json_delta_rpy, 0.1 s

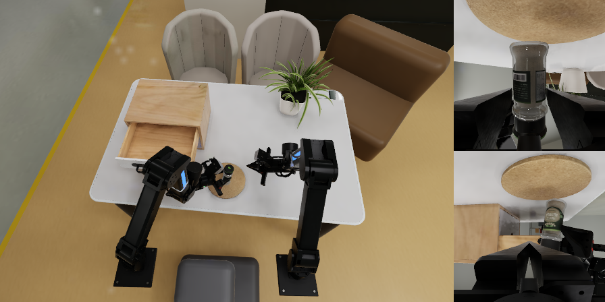R 398 -116 132, 18 88 -44, -98 20 0, 0. L 367 -18 102, 43 -80 -42, 87 49 -5, 42. Camera -93 -48 1090, 51 3 -86, 4 -100 -1

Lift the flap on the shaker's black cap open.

{"right": {"position": {"x": 0.1, "y": 0.6, "z": -1.0}, "rotation": {"roll": -0.2, "pitch": 0.2, "yaw": 0.4}}, "left": {"position": {"x": -0.1, "y": 3.5, "z": -12.7}, "rotation": {"roll": -1.1, "pitch": -0.4, "yaw": 0.4}, "grip": 0.00}}
